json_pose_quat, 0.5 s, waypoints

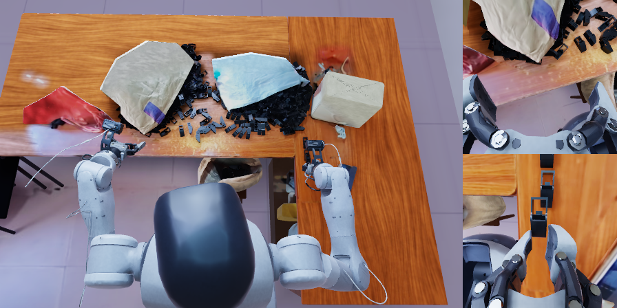R 380 -394 55, 44 7 -89, 2 -100 -7, 18. L 450 336 185, 76 -24 -60, -27 -96 4, 126. Camera 25 -49 1323, 30 -1 -95, 1 -100 1
{"right": {"position": [0.380, -0.394, 0.055], "rotation": [0.036, -0.973, -0.001, -0.228], "gripper": 0.018}, "left": {"position": [0.450, 0.336, 0.185], "rotation": [0.077, 0.888, -0.114, 0.439], "gripper": 0.126}}

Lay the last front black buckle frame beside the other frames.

{"right": {"position": [0.359, -0.400, 0.031], "rotation": [0.036, -0.974, -0.001, -0.225], "gripper": 0.000}}
